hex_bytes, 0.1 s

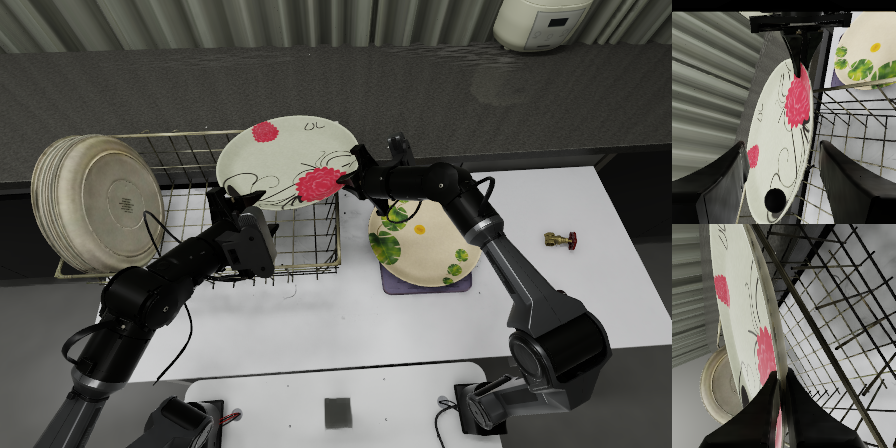R 14 571 399, -70 58 43, 39 80 -45, 3. L -118 489 280, 46 43 77, 23 79 -58, 55. Camera 865, 0 88 47, 100 0 0

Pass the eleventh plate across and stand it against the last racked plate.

7F37F18217F57E07F1FF58158098097FF7FE81A70E
